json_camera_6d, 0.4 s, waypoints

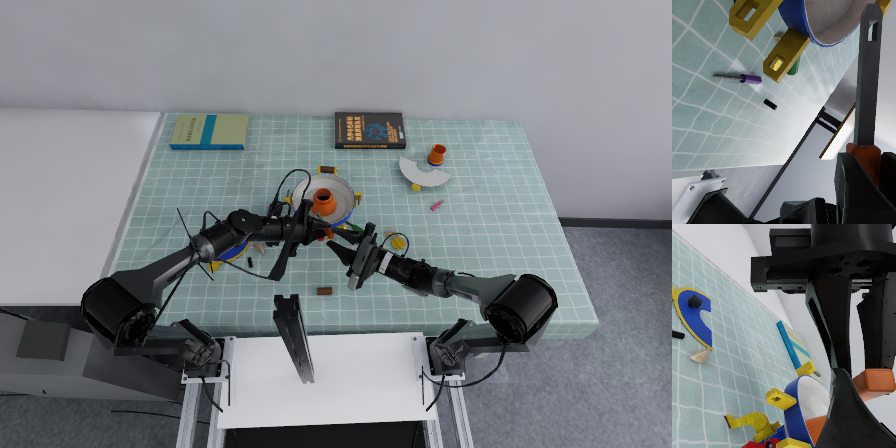R -3 34 849, -86 -44 27, 32 -87 -38, 30. L -32 12 869, 78 2 63, 33 -87 -38, 16. Camera 968, 2 -52 -85
{"right": {"position": [-0.003, 0.034, 0.849], "rotation": [-0.402, 0.241, -0.883, 0.319, -0.867, -0.382], "gripper": 0.030}, "left": {"position": [-0.032, 0.012, 0.869], "rotation": [-0.540, -0.499, 0.678, 0.327, -0.867, -0.377], "gripper": 0.016}}

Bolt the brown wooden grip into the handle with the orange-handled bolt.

{"right": {"position": [-0.004, 0.031, 0.850], "rotation": [-0.414, 0.230, -0.881, 0.328, -0.865, -0.380], "gripper": 0.031}, "left": {"position": [-0.032, 0.012, 0.869], "rotation": [-0.540, -0.500, 0.677, 0.327, -0.866, -0.378], "gripper": 0.000}}
